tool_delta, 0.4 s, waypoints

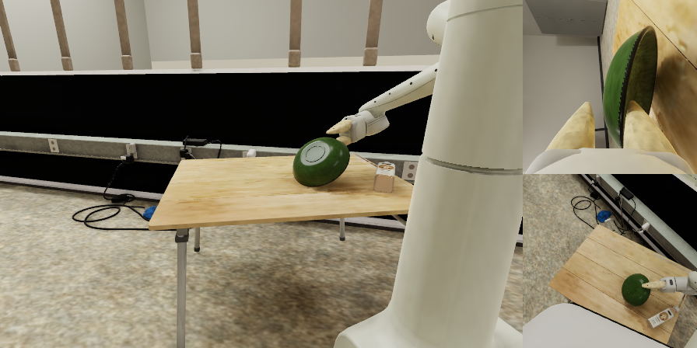R 226 195 949, -77 20 -61, 14 98 14, 51. Camera 332, 0 31 95, 100 0 0

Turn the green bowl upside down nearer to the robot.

R500527489499500501520
